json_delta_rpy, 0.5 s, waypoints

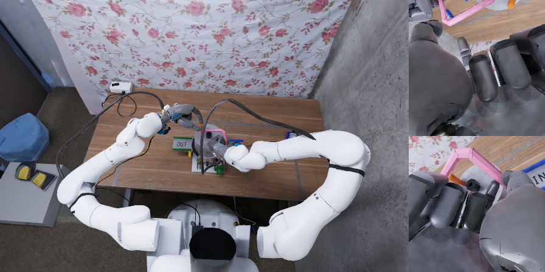R 464 -75 283, 89 -32 -33, -17 -90 41, 8, tips -52 -154 225, -52 -170 227, -21 -142 134, -1 -145 130, 17 -145 120. L 468 50 405, -17 -51 -84, 98 -9 -15, 26, tips -76 149 215, -76 186 216, -35 150 115, -15 151 116, 7 157 113. Camera -93 26 1264, 51 0 -86, 5 -100 2

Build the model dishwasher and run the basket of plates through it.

{"right": {"position": {"x": -14.9, "y": 28.3, "z": 22.5}, "rotation": {"roll": -5.7, "pitch": -5.7, "yaw": 9.8}, "grip": 0.00, "thumb": {"thumb_x": 0.1, "thumb_y": 0.0, "thumb_z": 0.0}, "middle": {"middle_x": 0.0, "middle_y": 0.0, "middle_z": 0.1}, "ring": {"ring_x": 0.0, "ring_y": -0.1, "ring_z": -0.1}}, "left": {"position": {"x": 0.0, "y": 0.1, "z": -0.3}, "grip": 0.27, "index": {"index_x": 0.2, "index_y": -0.5, "index_z": -0.1}}}
